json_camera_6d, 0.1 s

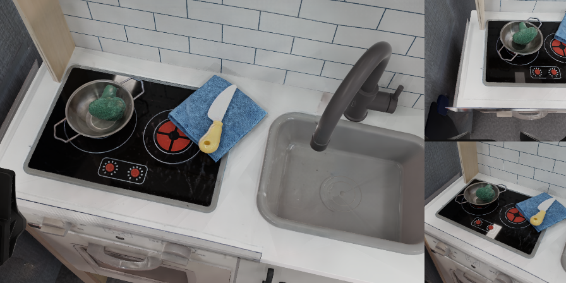R -263 95 553, 15 -23 96, 98 18 -10, 68. Camera 597, 0 -48 -88
{"arm": {"position": [-0.263, 0.095, 0.553], "rotation": [0.153, -0.955, -0.255, 0.977, 0.184, -0.104], "gripper": 0.068}}

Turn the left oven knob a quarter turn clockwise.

{"arm": {"position": [-0.262, 0.093, 0.553], "rotation": [0.147, -0.955, -0.257, 0.977, 0.182, -0.115], "gripper": 0.068}}
